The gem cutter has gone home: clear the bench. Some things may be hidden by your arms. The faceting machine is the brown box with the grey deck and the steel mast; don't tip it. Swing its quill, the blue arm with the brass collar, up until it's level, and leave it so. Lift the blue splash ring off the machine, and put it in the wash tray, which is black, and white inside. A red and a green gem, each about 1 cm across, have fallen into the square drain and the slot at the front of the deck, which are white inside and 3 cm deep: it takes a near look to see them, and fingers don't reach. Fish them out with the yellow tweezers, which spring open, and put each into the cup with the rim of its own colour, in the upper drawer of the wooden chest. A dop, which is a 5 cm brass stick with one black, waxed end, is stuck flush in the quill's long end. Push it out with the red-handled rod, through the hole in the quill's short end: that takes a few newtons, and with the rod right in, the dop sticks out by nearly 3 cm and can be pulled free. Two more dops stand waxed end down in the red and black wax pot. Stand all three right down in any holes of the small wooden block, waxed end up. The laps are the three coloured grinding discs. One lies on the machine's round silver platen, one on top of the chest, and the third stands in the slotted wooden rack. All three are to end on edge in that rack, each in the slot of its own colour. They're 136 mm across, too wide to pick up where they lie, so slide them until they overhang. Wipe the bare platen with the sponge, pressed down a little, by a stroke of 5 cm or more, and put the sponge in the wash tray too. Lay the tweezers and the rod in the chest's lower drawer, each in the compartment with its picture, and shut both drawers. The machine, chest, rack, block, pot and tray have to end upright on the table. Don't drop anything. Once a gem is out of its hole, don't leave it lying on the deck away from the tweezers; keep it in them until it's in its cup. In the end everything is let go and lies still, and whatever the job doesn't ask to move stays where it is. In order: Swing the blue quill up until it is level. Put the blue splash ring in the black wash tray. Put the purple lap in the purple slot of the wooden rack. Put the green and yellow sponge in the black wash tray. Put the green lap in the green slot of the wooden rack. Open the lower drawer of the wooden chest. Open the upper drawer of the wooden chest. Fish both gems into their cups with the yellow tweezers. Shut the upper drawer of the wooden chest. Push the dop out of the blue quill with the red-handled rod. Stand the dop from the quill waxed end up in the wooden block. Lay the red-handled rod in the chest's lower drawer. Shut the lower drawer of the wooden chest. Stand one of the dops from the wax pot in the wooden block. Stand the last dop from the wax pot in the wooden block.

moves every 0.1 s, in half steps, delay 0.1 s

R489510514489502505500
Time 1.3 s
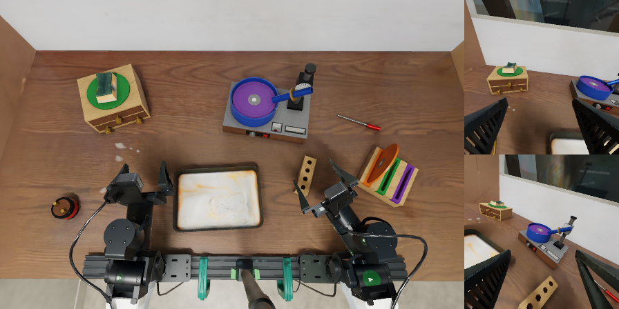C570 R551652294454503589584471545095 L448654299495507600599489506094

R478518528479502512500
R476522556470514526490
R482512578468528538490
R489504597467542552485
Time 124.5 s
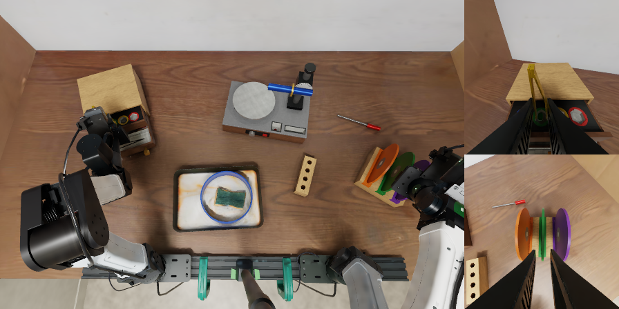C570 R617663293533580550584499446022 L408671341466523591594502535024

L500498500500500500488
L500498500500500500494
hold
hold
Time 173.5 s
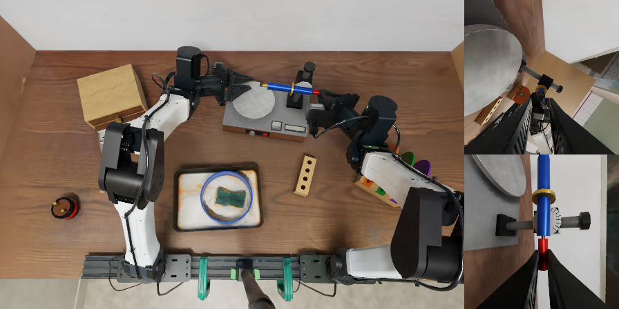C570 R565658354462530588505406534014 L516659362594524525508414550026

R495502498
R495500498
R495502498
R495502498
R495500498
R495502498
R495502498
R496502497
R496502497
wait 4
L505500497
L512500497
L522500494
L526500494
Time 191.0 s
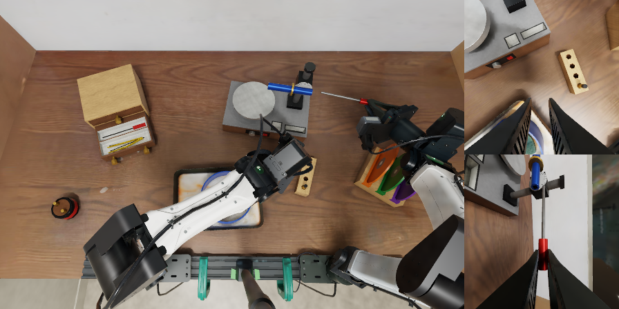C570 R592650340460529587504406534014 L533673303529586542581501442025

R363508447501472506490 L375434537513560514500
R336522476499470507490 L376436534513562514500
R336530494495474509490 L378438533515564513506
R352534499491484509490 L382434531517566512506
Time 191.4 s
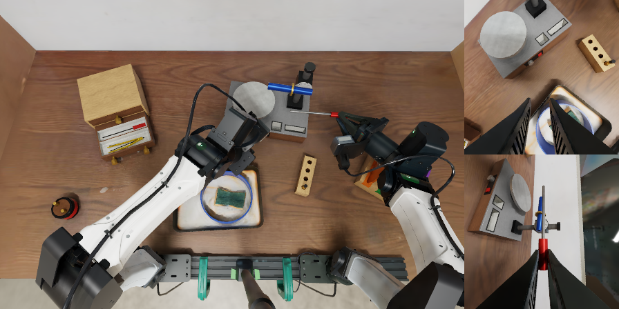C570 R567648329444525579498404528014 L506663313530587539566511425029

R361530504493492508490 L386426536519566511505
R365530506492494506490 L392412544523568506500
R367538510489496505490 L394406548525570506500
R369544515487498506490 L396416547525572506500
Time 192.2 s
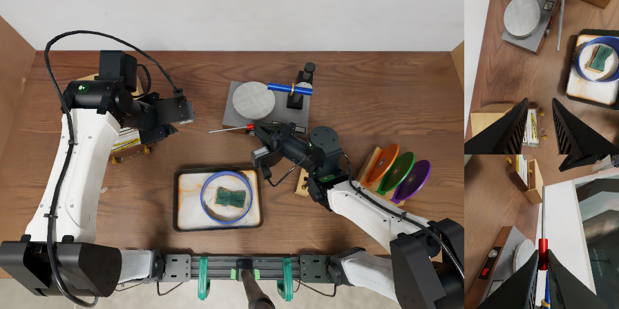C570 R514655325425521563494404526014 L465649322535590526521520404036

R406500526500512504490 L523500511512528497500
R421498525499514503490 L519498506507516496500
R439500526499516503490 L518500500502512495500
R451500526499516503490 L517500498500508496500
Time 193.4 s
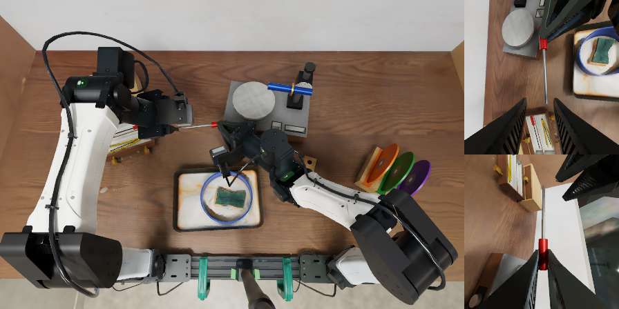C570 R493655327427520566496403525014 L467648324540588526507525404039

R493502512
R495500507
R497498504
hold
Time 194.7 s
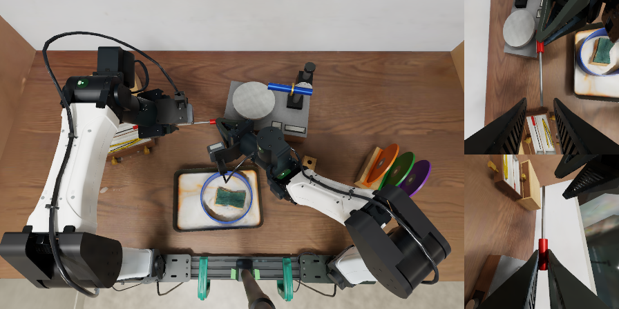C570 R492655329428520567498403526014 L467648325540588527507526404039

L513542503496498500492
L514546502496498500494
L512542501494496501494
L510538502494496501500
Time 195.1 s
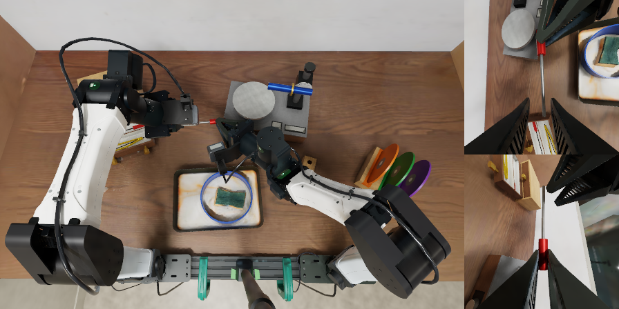C570 R492655329428520567498403526014 L470653327541587527505528404030

L505530502496494500500
L502524499496494500500
L498518496496494500500
L498514496496496502500
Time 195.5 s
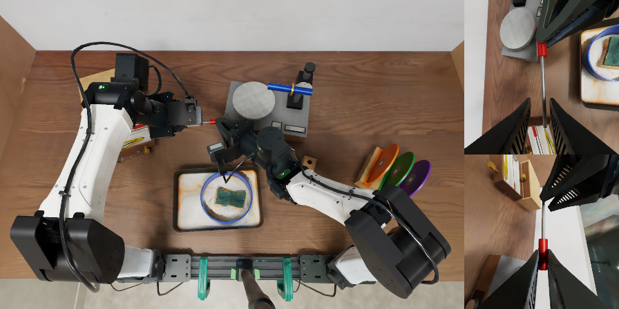C570 R492655329428520567498403526014 L471656328541587528506528404028

L497514495495496503500
L497514495495496503500
L496514495495496503500
L496512495
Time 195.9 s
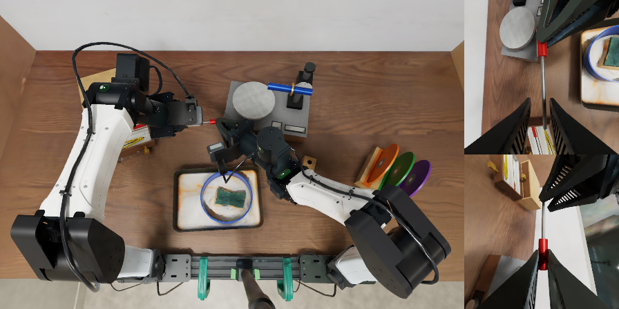C570 R492655329428520567498403526014 L471656328541587527506527404028

L496508497
L499504498
hold
hold
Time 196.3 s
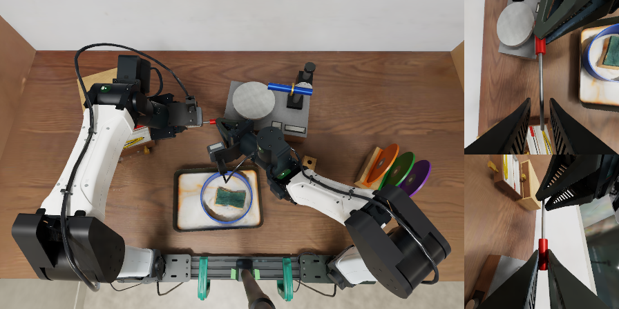C570 R492655329428520567498403526014 L471657327540588526507526404028

hold
hold
L500500500502500499472
L500500500502500499472
L500498500502500499491
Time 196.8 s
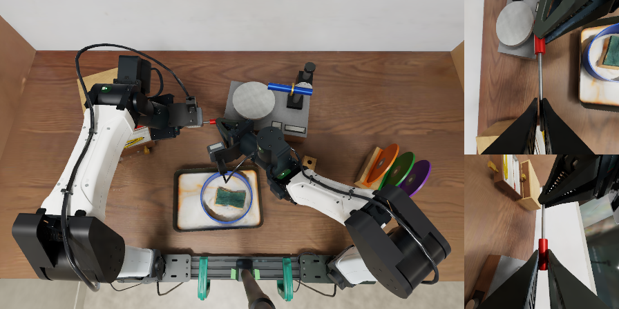C570 R492655329429520567498403526014 L471658327540588526508525404007

L499496498500502500495
L499496498502502499495
L500496500502502499495
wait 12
R500500500500500500522
R499500498500500500522
R500500500500500500518
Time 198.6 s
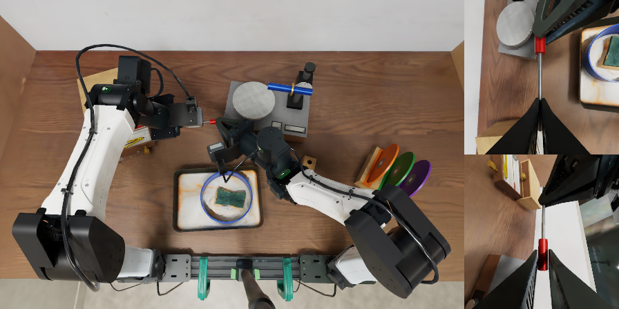C570 R492655329429520567498403526017 L471658328540588527508526404005

hold
L498498501497492499495
L498498501497492499495
R505500496 L496498502497492499495
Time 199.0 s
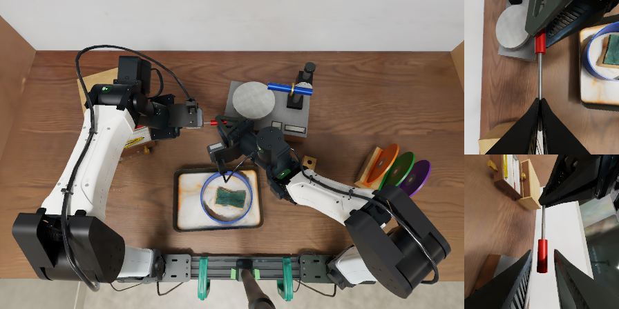C570 R492655329429520567497403525033 L471658327541587526505527404005

R507498492 L496498502498494501495
R516496488 L490498503
R526494481 L484498503
R533492473 L477498503501498502495
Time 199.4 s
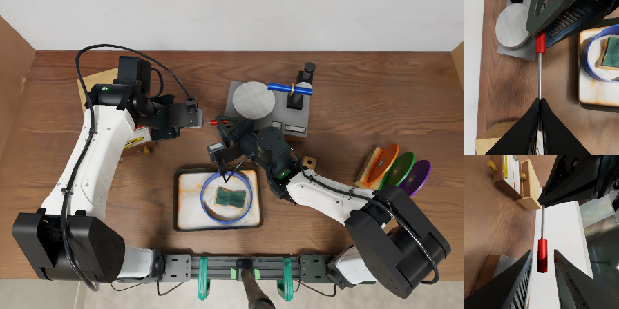C570 R492655329429520567497403525033 L471658327541587526507525403005

R537494466 L469498504
R537498471 L467496505
R537504475 L470496503
R531508481 L479494503505504502495
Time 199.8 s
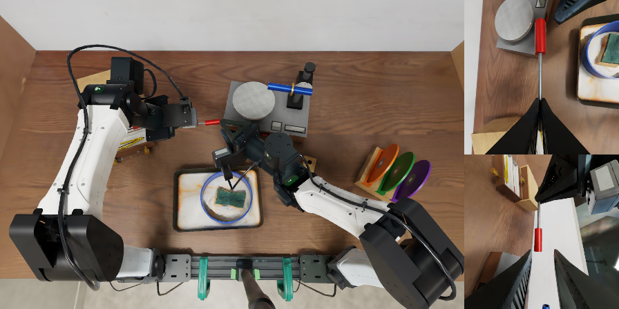C570 R496652324428517567499403524033 L467658327540588525510523403005

R526512485496502495500 L487494504504506500495
R522514489496502495500 L493494504504506500495
R519512493 L494494505504506500495
R517514494 L496494506506504499495
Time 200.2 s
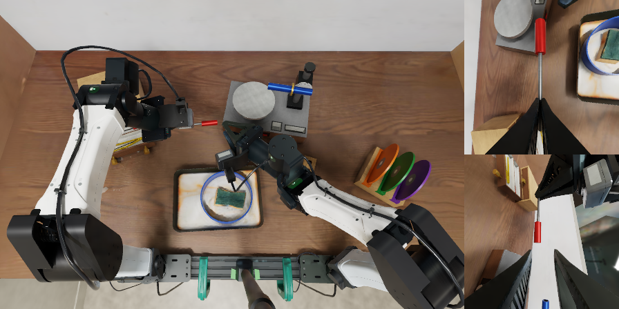C570 R497652323428518567498403524033 L465658326540588525509523403005

R517514494 L496494506504504500495
R517514494 L496494506
R513508494 L496494506
R507504496 L498494505
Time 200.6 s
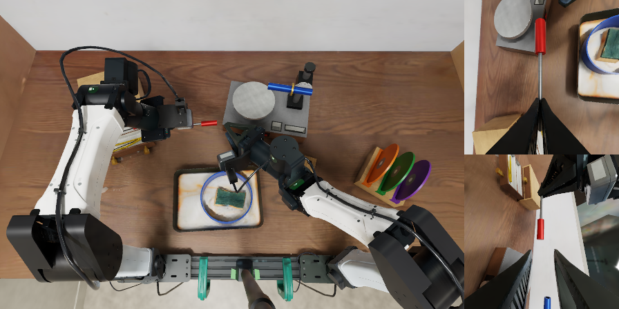C570 R499653323428520567497403525033 L465658326540588525508524403005

R504502498 L498494505
L500496504
hold
hold
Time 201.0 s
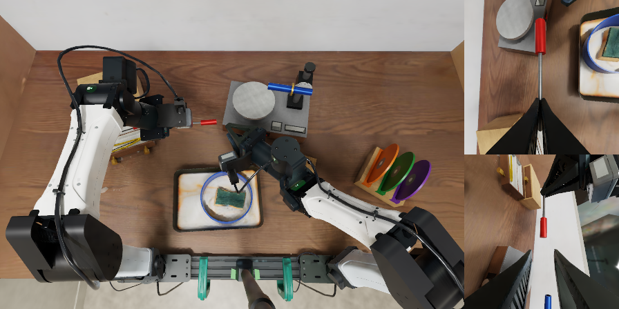C570 R499654322428520567497403526033 L465657327540588526507526404005

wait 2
L473512504497494499495
L447520510493490499495
L410536513487484497495
L393548517485484496495
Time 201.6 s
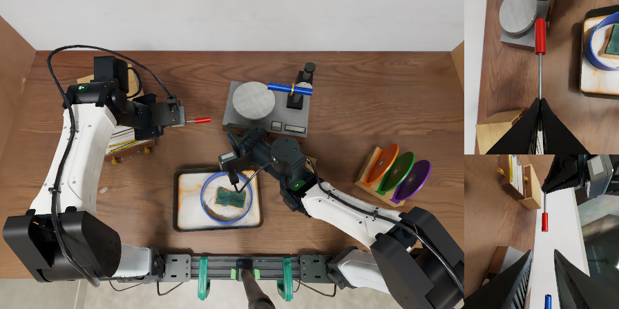C570 R499654322428520567497403526033 L459658328540588527512524404005

L378554515485486496495
L375554517485488496495
L373554518487490495495
L373554518487490495495
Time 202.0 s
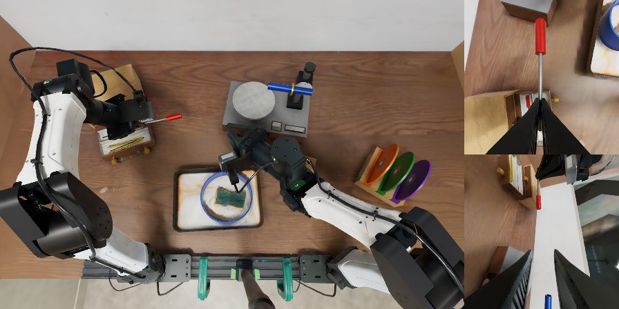C570 R499654322428520567497403526033 L440664330538589524523516404005

L375556517487492497495
L376556516487492497495
L392554511487492497495
L404552505486494498495
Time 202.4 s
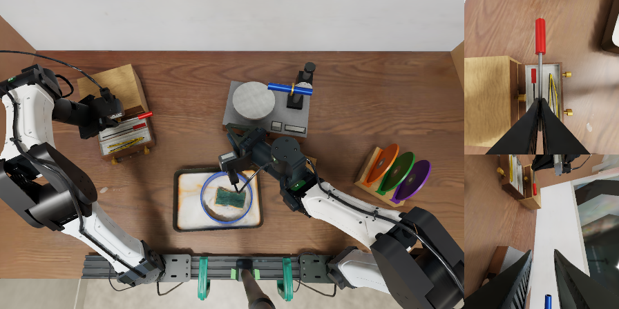C570 R499654322428520567497403526033 L418672334539590521532508406005

L440552500487498500495
L467556501489502501495
L493554499491504500495
L500550500494504501495
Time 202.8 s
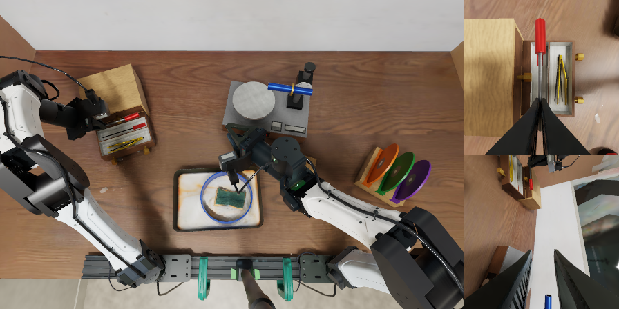C570 R499654322428520567497403526033 L405678335540590518536503407005

L500542500495504503495
L501540497494502501495
L505538491491502500495
L506538490490502498495
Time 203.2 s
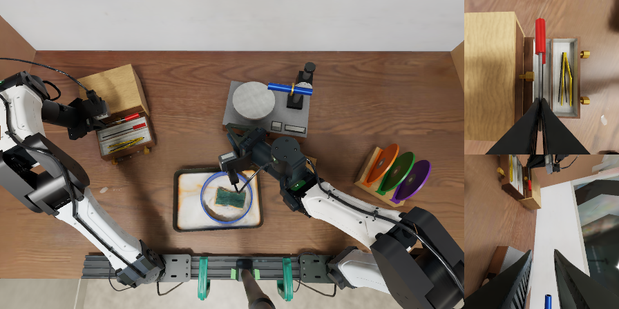C570 R499654322428520567497403526033 L404680336540590519536504407005

L506536490490502498495
L506536490490502498495
L506534490491502500495
L506532490491502500495
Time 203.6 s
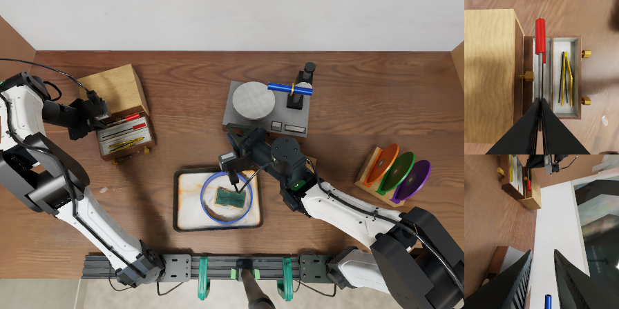C570 R499654322428520567497403526033 L404681336540590518536503407005

L505528488493502499495
L505520491493502499495
L504510494
hold
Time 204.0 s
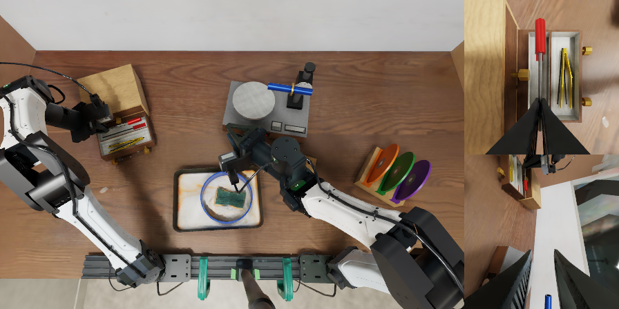C570 R499654322428520567497403526033 L404684335540590516536500407005

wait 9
L502504504
L503510505
L503520505
L502528508499500498495
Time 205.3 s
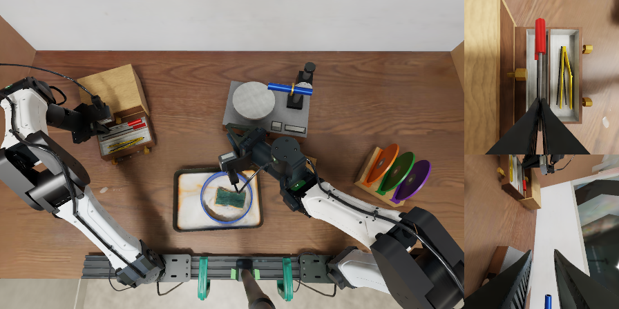C570 R499654322428520567497403526033 L404686335540591515535500406005

L503532505
L503538505
L503534505
L503528505
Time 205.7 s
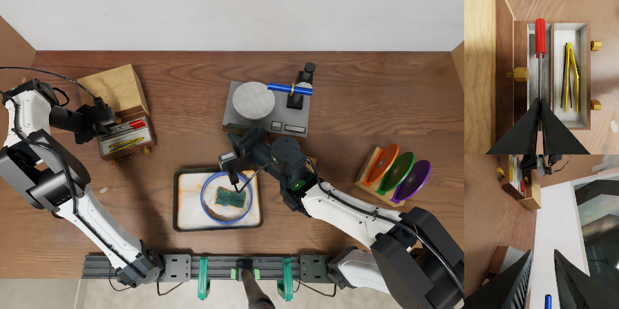C570 R499654322428520567497403526033 L404689335540591515535500406005

L502520504
L502514504
L500510504
L502510504
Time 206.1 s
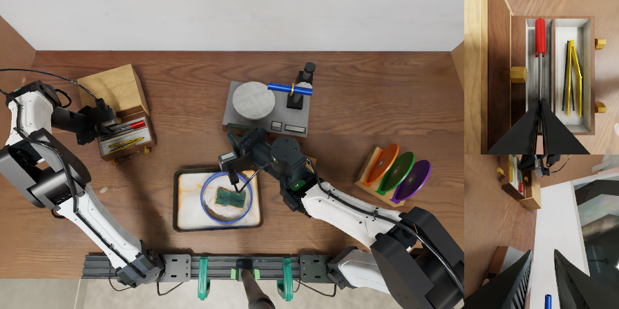C570 R499654322428520567497403526033 L404691335540591514535499406005

L502510504
L500508504
L502504504
L500500504
L500496504
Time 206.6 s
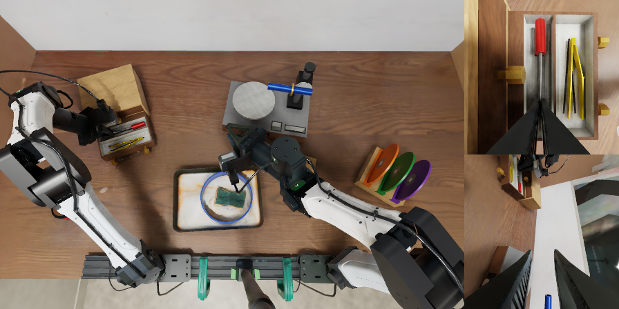C570 R499654322428520567497403526033 L404693335541590513535498406005

L500496504
L500496504
L500496504
L500496504
L500496504
L500496504
L499496503
L499496503
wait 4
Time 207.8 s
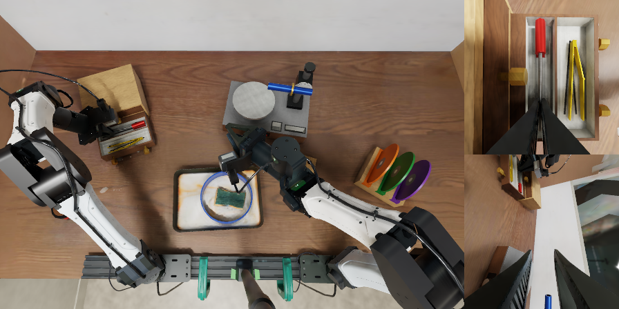C570 R499654322428520567497403526033 L405692336541590514535499406005

hold
L497500499501500502514
L497500499501500502511
L499500498501500502508
hold
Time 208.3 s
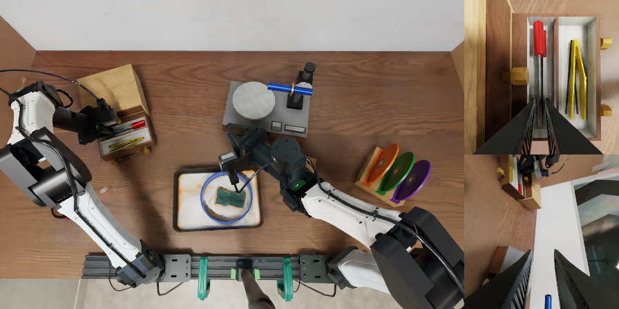C570 R499654322428520567497403526033 L404692336540590515535500406015

L500500496
L502500495
L499494498
L497490499501500502500
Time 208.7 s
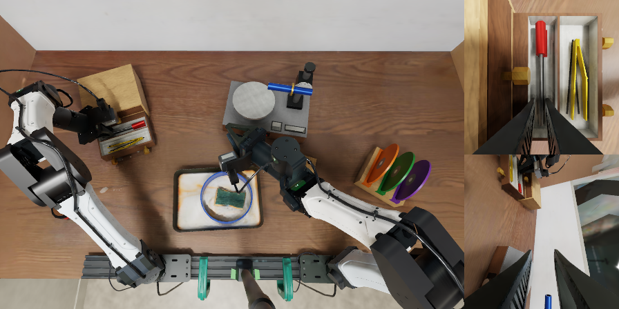C570 R499654322428520567497403526033 L404692337540590515535500406015

L494480505504500505500
L490470512508500507500
L490450512508500507500
L490432512511500508500
L490426512510500506500
L494428505507500505500
L494444505507500505500
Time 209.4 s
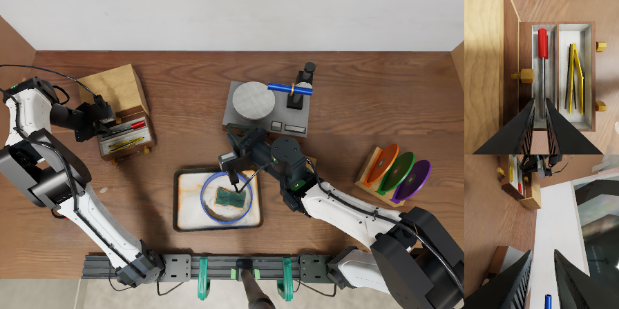C570 R499654322428520567497403526033 L404689337540590516535501406015

L494458505507500505500
L495464504507500505500
L495466504507500505500
L495466503504500505500
L495466503504500505500
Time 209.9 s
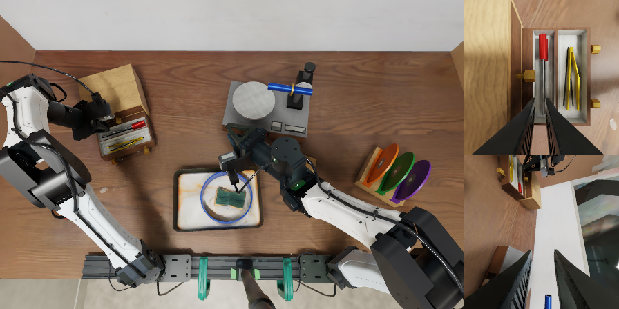C570 R499654322428520567497403526033 L404686337539591516535502406015

L494472505504500505500
L495482504504500505500
L497492499
hold
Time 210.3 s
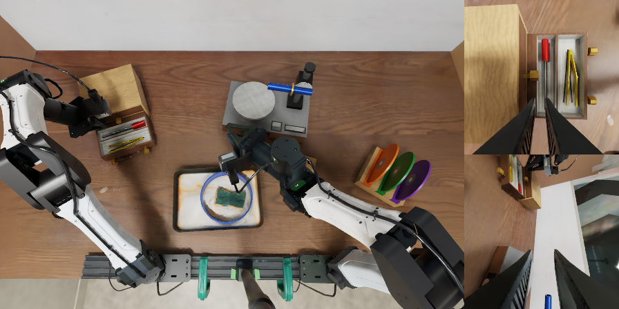C570 R499654322428520567497403526033 L403681338538591519535505406015

L499504498
L499506498
L499506498
L499506498
L499506498
L499504498
L499504498
L499504498
L500504500
L510498484500490496500
L518492469501480493500
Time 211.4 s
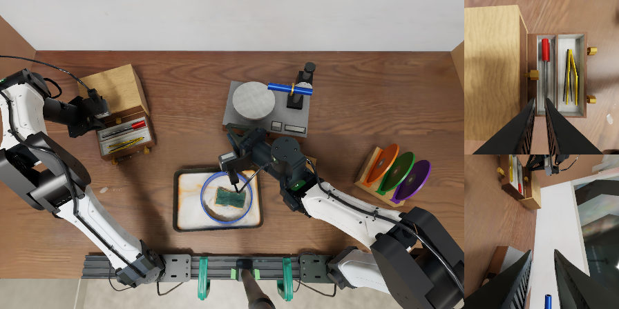C570 R499654322428520567497403526033 L403681338537591519535505406015

L536484456505462488500
L546470457514448487500
L556470455517432480495
L559480453517422476495
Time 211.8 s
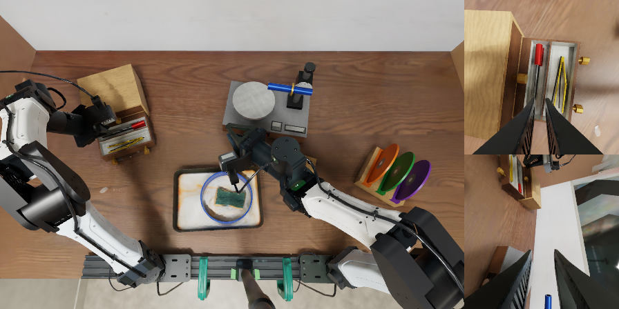C570 R499654322428520567497403526033 L408680332533589530549511414014

L563498451516418470495
L564510453515414466500
L564520453514414464500
L565526455513414463500
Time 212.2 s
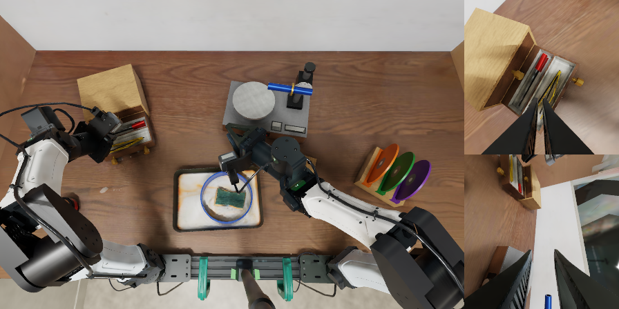C570 R499654322428520567497403526033 L415678326520580556579520442008

L562536454511416463500
L555546453509414464500
L547560450507410465500
L539570447508408467500
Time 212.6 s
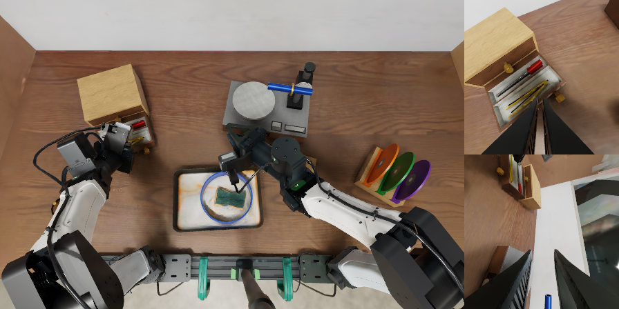C570 R499654322428520567497403526033 L426681322506569572596515478008

L517578449506406471491
L497582453506406475491
L469574482503424483500
L449578501499442489500
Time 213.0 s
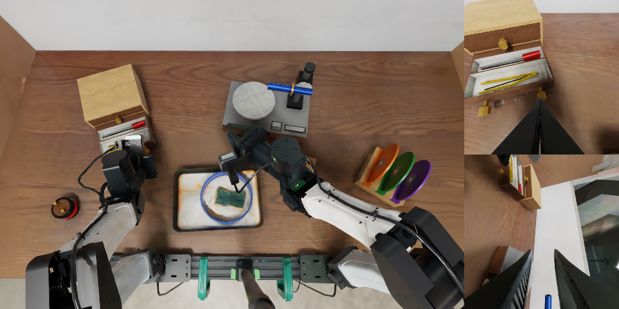C570 R499654322428520567497403526033 L433689319486562577599503516000

L447552519497464495500
L459524534499480498500
L463494556505488502500
L463490565508490503500
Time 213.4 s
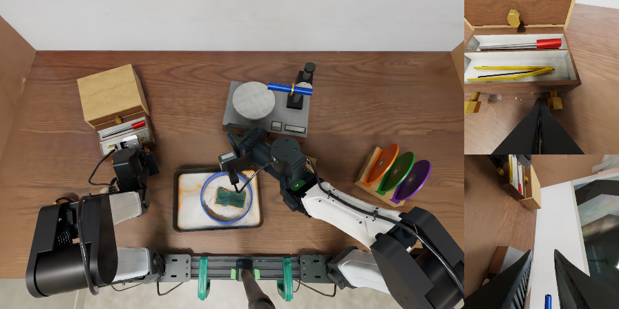C570 R499654322428520567497403526033 L428696323476563574595499531000

L463496565504492503500
L459496571504494503500
L458496574503494501500
L460496573503496501500
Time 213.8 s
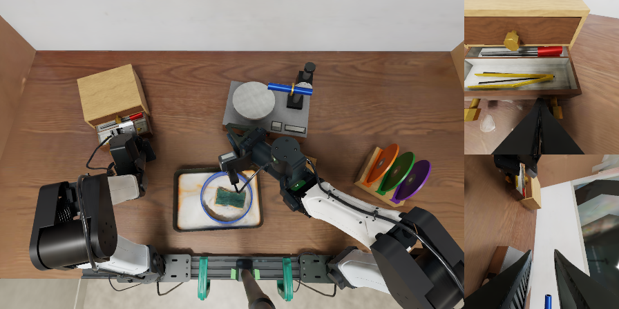C570 R499654322428520567497403526033 L424696333475562574594499533000

L464496567
L467498561
L469500551
L473500545
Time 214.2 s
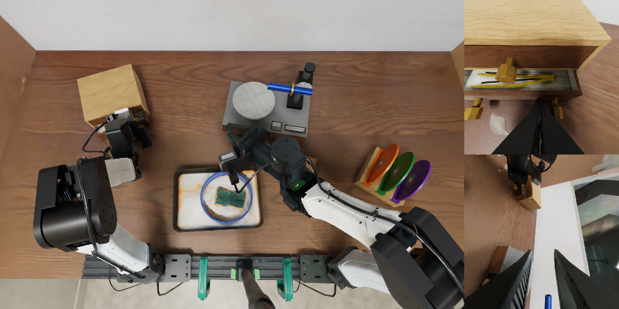C570 R499654322428520567497403526033 L420695343474562574594498534000

L475502539
L476502537
L480502528
L483504520
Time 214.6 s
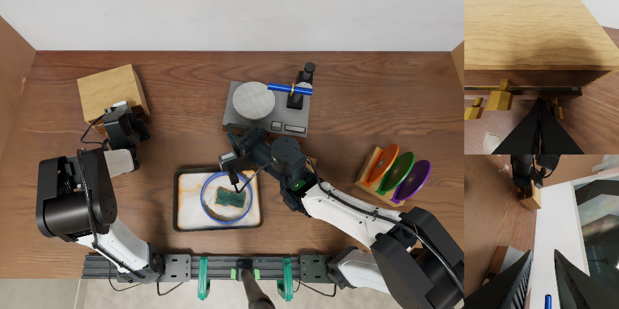C570 R499654322428520567497403526033 L418695348474562574594498535000

L484504512
L485506510
L487506509
L487506509
